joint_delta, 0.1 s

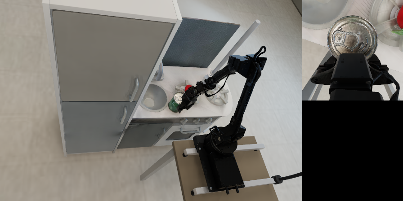R joints 9 28 49 -7 9 -6, 213 32 57, 0 1 -100, 36 -93 -1, 41. Camera -203 501 898, 45 -32 -83, -15 -95 28

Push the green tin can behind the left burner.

R509501495477498545499
